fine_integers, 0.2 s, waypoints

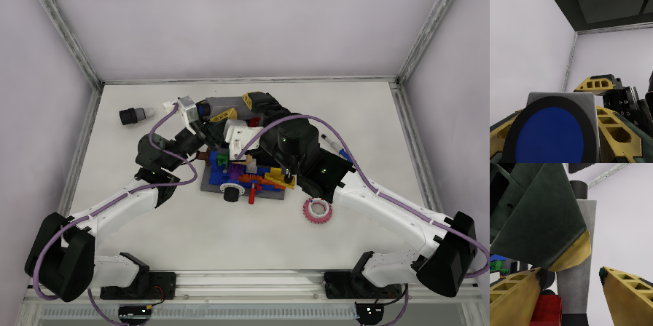R 311 11 368, 78 61 -14, 38 -27 89, 73. L 318 47 381, 54 -76 35, -84 -50 22, 42. Camera -159 -4 966, 49 2 -87, 0 -100 -2
31117,1116,36752,13760,16892,18442,7261,31822,4699,38056,13166,-4884,16733,4205

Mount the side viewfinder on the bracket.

30950,1439,37349,13473,17086,18651,3104,31810,4707,38078,13155,-4914,16735,0
